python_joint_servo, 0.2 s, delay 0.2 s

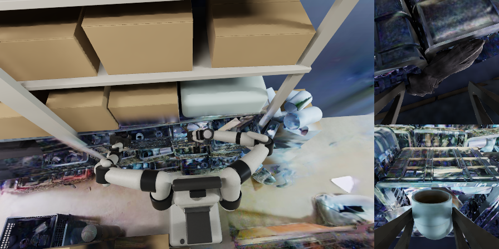R joints -65 45 -80 -121 -57 -13 -67, 395 -36 1024, 39 -1 -92, 0 100 -1, 51. L joints -64 68 -103 -75 -97 21 -10, 459 467 987, 83 16 -54, 0 96 28, 89. Camera -139 35 2209, 47 -2 -88, -8 -100 -2
right.servo_j([-1.127, 0.794, -1.388, -2.106, -0.997, -0.226, -1.163])
right.gripper.move(0.051)
left.servo_j([-1.114, 1.182, -1.801, -1.316, -1.690, 0.371, -0.183])
left.gripper.move(0.089)

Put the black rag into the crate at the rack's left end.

right.servo_j([-1.125, 1.137, -1.320, -2.122, -1.055, -0.448, -0.915])
right.gripper.move(0.011)
left.servo_j([-1.072, 1.141, -1.770, -1.263, -1.682, 0.379, -0.157])
left.gripper.move(0.046)
